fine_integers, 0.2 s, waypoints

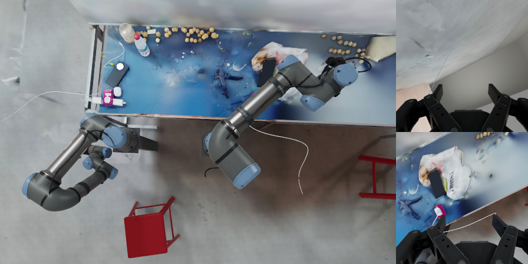R 267 -717 419, 18 -8 -98, -43 -90 0, 87. L -56 724 -188, 9 94 -33, -87 24 43, 87. Camera -98 -217 1540, 11 3 -99, 5 -100 -2
26725,-71741,41937,30106,-6810,3042,8750,-5587,72423,-18816,-10252,18761,12560,8728

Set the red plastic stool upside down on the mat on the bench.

26737,-71810,41985,30081,-6848,3035,8721,-15889,71366,-23412,-11825,19800,14857,8757
